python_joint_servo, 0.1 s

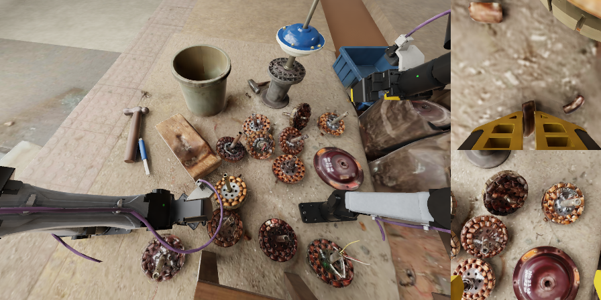R joints -12 78 98 -83 -5 -12, 277 -445 315, 46 -1 -89, 1 -100 1, 93. L joints -88 98 49 -25 -8 -47, 34 74 15, 15 -26 -95, -65 -75 11, 4. Camera -33 -5 617, 45 -5 -89, -5 -100 3
right.servo_j([-0.214, 1.358, 1.708, -1.454, -0.092, -0.211])
right.gripper.move(0.093)
left.servo_j([-1.538, 1.712, 0.848, -0.430, -0.140, -0.820])
left.gripper.move(0.004)

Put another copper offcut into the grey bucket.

left.servo_j([-1.471, 1.600, 0.892, -0.561, -0.180, -0.753])
left.gripper.move(0.000)
